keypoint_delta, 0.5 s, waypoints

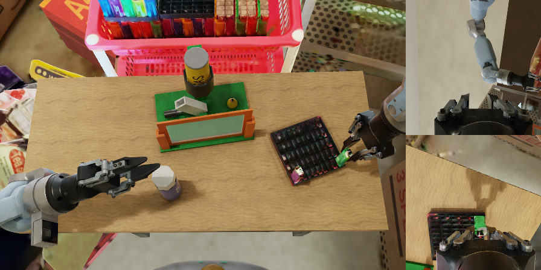R 265 777 233, -20 98 -8, 35 0 -94, 21. L -114 598 168, 89 -43 16, 44 89 -7, 33. Camera 1364, -4 94 34, 100 4 0

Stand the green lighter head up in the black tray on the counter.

R501502500492501521508501479 L500500500502504500498496500
